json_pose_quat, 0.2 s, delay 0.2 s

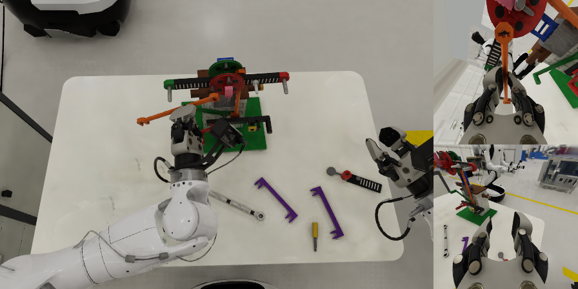R 452 -315 260, 87 49 -4, 49 -87 0, 40. L 536 99 278, 100 1 2, 2 -46 -89, 9. Camera 186 53 897, 39 -2 -92, -6 -100 0
{"right": {"position": [0.452, -0.315, 0.260], "rotation": [0.176, -0.698, -0.183, -0.670], "gripper": 0.040}, "left": {"position": [0.536, 0.099, 0.278], "rotation": [0.372, -0.600, 0.362, -0.608], "gripper": 0.009}}

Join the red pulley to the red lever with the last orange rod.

{"right": {"rotation": [0.176, -0.698, -0.182, -0.670]}, "left": {"position": [0.542, 0.101, 0.277], "rotation": [0.376, -0.604, 0.364, -0.602], "gripper": 0.000}}
